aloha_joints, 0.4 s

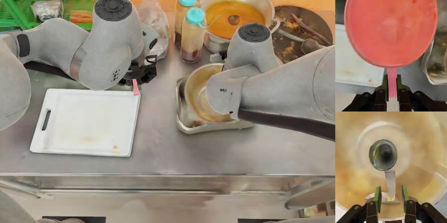R joints 4 -2 13 -149 0 147 1, 420 -183 112, 0 0 -100, 28 -96 1, 40. L joints -38 -12 12 -143 9 137 -39, 430 108 216, 12 2 -99, 12 -99 0, 16. Camera 2 -10 924, 43 3 -90, 1 -100 -2
[-0.663, -0.212, 0.206, -2.501, 0.151, 2.387, -0.672, 0.19, 0.070, -0.033, 0.219, -2.600, -0.006, 2.560, 0.015, 0.46]

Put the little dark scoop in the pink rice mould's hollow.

[-0.663, -0.212, 0.206, -2.501, 0.151, 2.387, -0.672, 0.00, 0.069, 0.011, 0.218, -2.581, -0.012, 2.575, 0.021, 0.45]
